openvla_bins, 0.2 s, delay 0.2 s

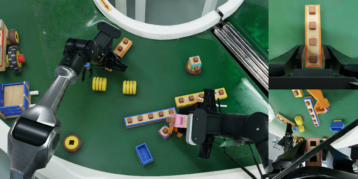R 121 80 911, -63 -1 78, -9 99 -6, 31. L -71 -99 1129, 28 0 96, 83 50 -25, 30. Camera 1019, 0 -43 -90

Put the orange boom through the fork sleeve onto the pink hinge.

128 128 128 128 128 128 0 128 128 127 128 128 128 0
